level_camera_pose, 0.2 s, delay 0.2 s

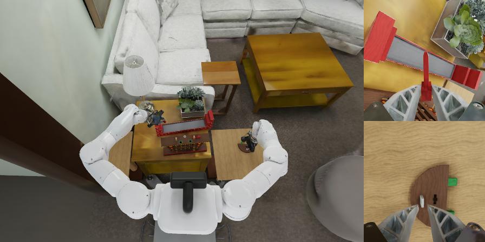R 479 1320 532, -1 100 0, 12 0 99, 20. L -139 1145 653, 48 82 32, 67 -58 47, 12. Camera 1389, -1 87 50, 100 1 0
R620830383499600500512500599020 L465786413548582532567442547012

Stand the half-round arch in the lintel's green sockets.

R620830383499600500512500599019 L479784410545585527551451571000
